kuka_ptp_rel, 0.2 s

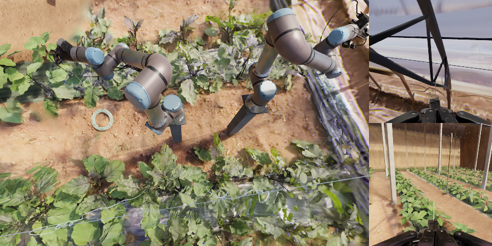R joints -46 -89 118 -192 -71 -185, -288 -890 1241, -42 -87 -28, -90 43 0, 1. L joints 180 -96 127 -194 -70 175, -227 855 1223, -35 89 -28, 93 36 0, 1. Camera 475 -292 2102, -30 4 -95, 14 99 0

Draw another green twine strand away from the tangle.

R: PTP_REL {A1 0.30, A2 3.51, A3 5.04, A4 -5.15, A5 -0.17, A6 -1.01}
R: GRIP(0.0)
L: PTP_REL {A1 -0.60, A2 5.75, A3 3.79, A4 -5.78, A5 -0.35, A6 -1.29}
L: GRIP(0.5)
